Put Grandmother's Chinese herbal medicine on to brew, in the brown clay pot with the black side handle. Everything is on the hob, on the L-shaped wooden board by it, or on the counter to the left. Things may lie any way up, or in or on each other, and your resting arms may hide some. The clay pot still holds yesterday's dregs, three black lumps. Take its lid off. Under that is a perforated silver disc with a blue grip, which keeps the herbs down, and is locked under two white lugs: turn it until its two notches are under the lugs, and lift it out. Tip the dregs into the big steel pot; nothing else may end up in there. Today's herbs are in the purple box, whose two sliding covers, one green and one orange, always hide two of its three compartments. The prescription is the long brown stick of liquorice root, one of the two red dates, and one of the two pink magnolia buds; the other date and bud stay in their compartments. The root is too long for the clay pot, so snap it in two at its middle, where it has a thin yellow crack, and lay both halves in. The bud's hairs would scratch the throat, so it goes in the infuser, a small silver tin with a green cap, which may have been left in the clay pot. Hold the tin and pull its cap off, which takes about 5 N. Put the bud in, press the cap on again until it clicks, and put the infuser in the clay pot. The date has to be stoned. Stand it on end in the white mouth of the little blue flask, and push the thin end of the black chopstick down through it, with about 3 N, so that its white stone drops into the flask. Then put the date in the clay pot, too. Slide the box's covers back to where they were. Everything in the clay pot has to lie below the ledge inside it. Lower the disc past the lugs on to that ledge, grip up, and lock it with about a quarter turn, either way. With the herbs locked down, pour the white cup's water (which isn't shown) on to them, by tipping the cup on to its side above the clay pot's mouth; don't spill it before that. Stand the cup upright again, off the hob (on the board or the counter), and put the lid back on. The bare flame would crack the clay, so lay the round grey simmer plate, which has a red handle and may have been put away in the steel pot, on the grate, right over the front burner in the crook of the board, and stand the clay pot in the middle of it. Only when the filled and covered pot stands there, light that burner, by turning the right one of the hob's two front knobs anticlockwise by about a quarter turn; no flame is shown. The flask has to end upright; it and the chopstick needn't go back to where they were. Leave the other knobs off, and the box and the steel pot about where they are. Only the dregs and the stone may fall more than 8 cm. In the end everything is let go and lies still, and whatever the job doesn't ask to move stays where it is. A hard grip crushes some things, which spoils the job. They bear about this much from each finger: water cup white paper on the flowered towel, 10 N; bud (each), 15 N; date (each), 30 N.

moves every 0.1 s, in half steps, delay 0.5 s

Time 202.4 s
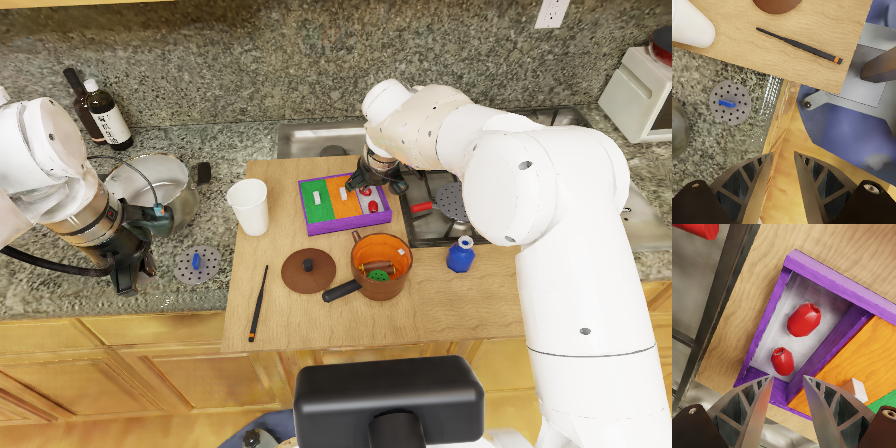C550 R510659419490591540421517442026e543564319 L423628339502598518534516407017e418542248

hold
hold
hold
R500518508500484500500
R501534516500472500500
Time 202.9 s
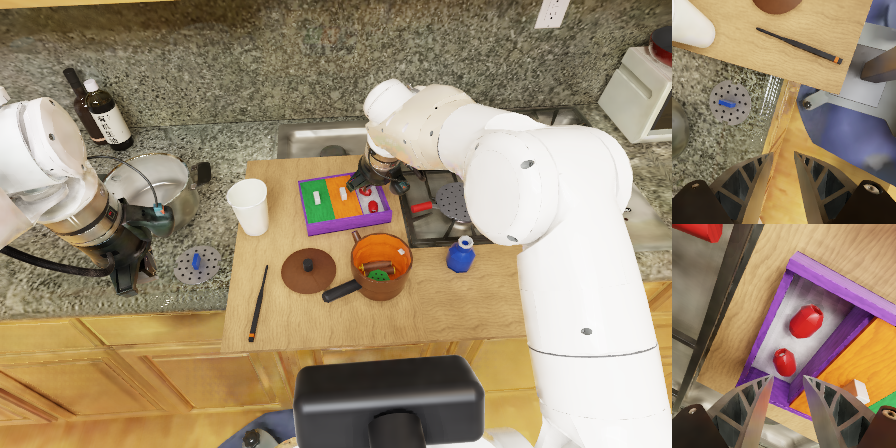C550 R511659419491591541421518442026e543564319 L423628339502598518534516407017e418542248

R507530510498482500500
R502526508498492500500
R495524510500494500500
R496528508
R494524506498496500500
R494516504
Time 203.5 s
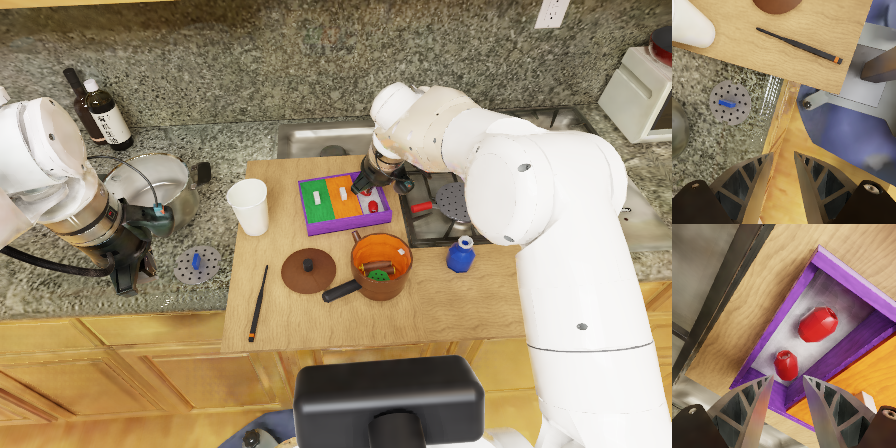C550 R511662421486591539428518433026e544567321 L423628339502598518534516407017e418542248

R496514504
R494512504
R496516502
R496516502
R496514504
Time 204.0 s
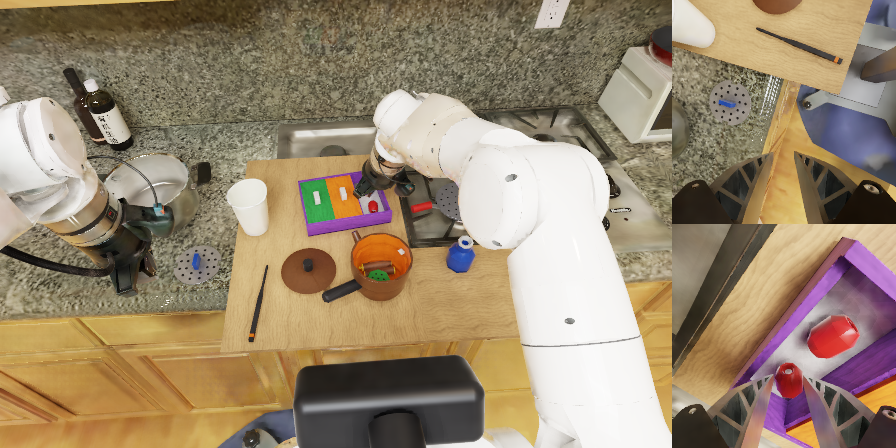C550 R511668424485591538431518430026e544572323 L423628339502598518534516407017e418542248

R496508502
R496506498
R496504498500498500493
R496504498500498500493
R498504498500500500486
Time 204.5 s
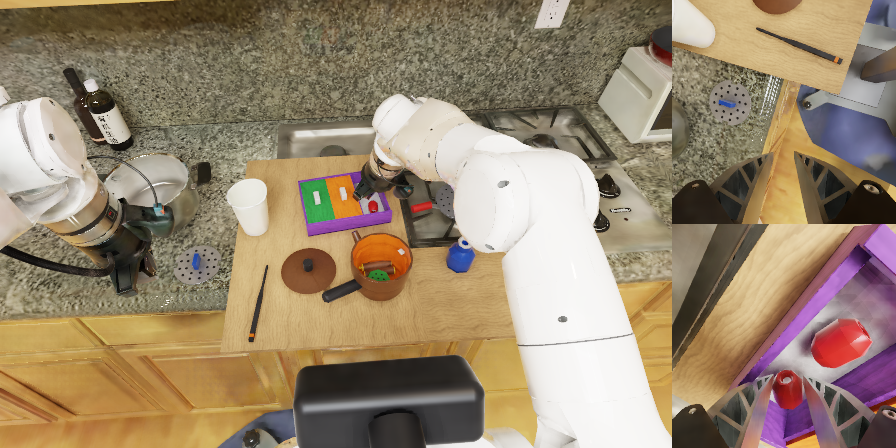C550 R511670425484591538431518430026e544575325 L423628339502598518534516407017e418542248

R498504498498500500493
R498504498498500500487
R498502498500500500493
R498502498500500500493
R500502498500500500493
